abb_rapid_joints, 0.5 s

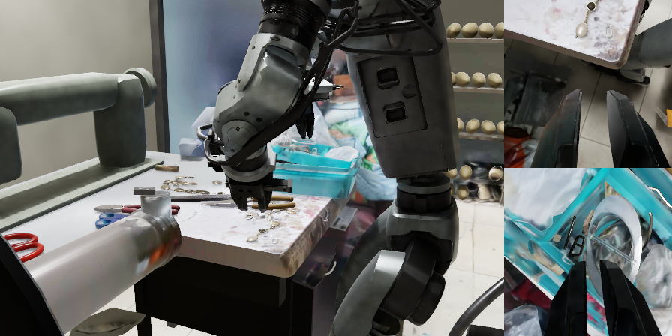R joints -70 -72 69 -27 5 3 73, 174 -112 106, -24 19 -95, 64 77 -1, 9. L joints -7 114 -78 11 -52 -60 -35, 100 288 91, 18 -56 -81, -95 -31 0, 17. Camera -154 808 311, 43 -86 -28, -90 -44 0
T_ROB_R: MoveAbsJ [-69.8,-72.0,68.7,-27.3,5.3,3.1,73.5], vmax, fine, tool0;
T_ROB_R: g_MoveTo 8.8;
T_ROB_L: MoveAbsJ [-7.5,114.1,-77.5,11.1,-51.7,-60.1,-35.2], vmax, fine, tool0;
T_ROB_L: g_MoveTo 16.9;

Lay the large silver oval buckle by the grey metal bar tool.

T_ROB_R: MoveAbsJ [-73.8,-74.3,65.5,-34.5,13.0,14.8,74.1], vmax, fine, tool0;
T_ROB_R: g_MoveTo 0.0;
T_ROB_L: g_MoveTo 17.2;
